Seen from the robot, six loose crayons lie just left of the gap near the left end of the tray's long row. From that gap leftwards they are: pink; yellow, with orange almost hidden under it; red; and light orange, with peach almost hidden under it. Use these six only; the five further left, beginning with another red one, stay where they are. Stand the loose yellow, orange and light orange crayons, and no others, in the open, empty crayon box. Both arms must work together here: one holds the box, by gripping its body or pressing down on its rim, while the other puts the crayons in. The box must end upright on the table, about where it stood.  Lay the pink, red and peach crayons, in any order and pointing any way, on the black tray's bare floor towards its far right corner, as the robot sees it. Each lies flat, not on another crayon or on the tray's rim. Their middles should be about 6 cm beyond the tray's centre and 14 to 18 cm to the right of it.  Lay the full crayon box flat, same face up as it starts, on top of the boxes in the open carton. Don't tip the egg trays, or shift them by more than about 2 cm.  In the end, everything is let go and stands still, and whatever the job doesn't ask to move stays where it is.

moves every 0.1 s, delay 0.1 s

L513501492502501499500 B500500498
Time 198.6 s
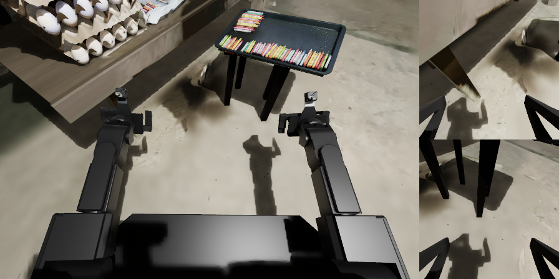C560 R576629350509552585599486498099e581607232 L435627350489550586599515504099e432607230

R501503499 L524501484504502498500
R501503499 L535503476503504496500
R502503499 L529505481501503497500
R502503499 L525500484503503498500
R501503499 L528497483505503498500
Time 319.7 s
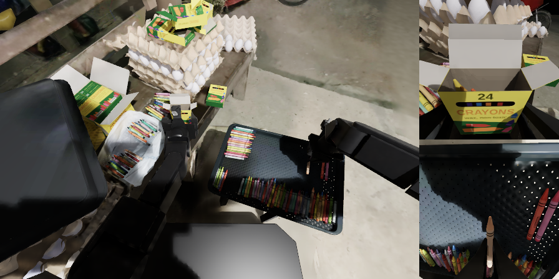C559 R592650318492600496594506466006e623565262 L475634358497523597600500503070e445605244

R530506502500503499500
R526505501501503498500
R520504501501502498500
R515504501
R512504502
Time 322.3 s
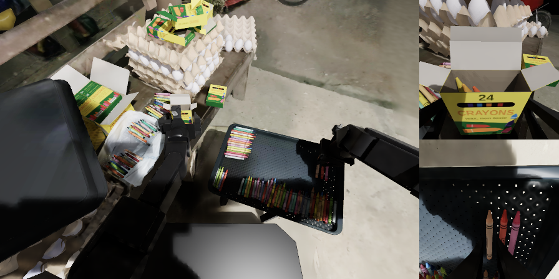C559 R602656318494600496593504464014e624565260 L475634358497523597600500503094e445605244

hold
hold
hold
R497485499 L500497489
R494469498 L501494478
R492451501 L503491468
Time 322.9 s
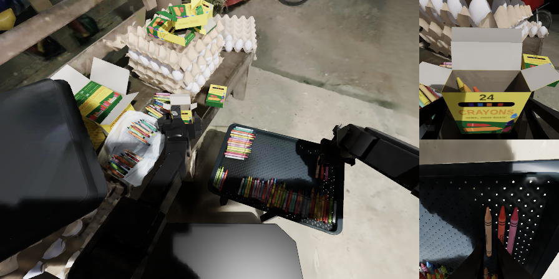C559 R601652317494600494592503462014e625563260 L475633356496523597600499504094e445606241

R494442502 L503492465
R495462503502498501500 L501488465
R494485502502498501500 L501483466
R497500497 L503482463
R496501496 L503483462
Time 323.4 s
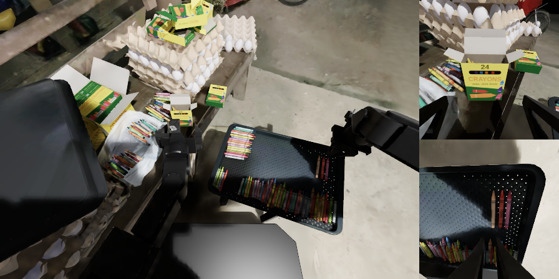C559 R601637319494600497593504462014e630556258 L477629339496524597600500504094e444607227

R497501496 L502488476
R497501496 L500493491
R498502496 L499496499
R499502497 L499496500
R499501498 L500497500
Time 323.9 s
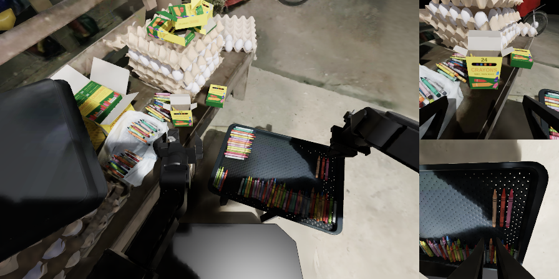C559 R600638318494600496593504463014e630556258 L477627332497524597600499504094e443607220

hold
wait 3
B501496498
B501491497
B501486495
B501482494
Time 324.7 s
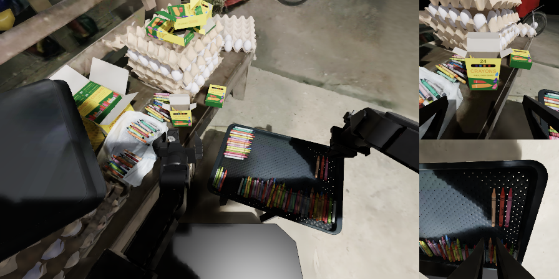C560 R601639315494600496593504463014e631558256 L478628330497524597600500503094e443609218

B501480494
B501480494
B501480494
B500480494
B500479494
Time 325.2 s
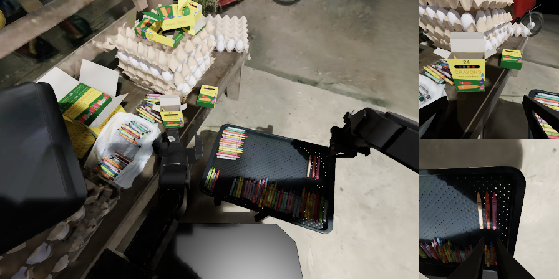C560 R603641314494600496592504462014e633559254 L480630330498524597600500503094e444610217

B500479494
B500479494
B500479494
B500480494
B499480494
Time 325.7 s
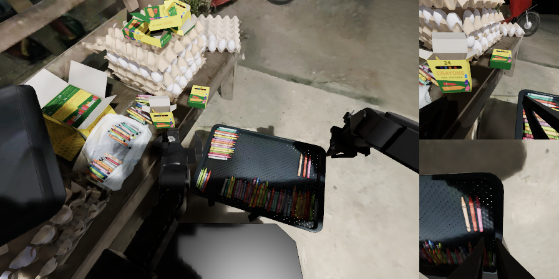C559 R601634314494600496593504463014e632553255 L479623329497524597600500503094e443603217

B499480494
B499480494
B500479494
B500479494
B500479494
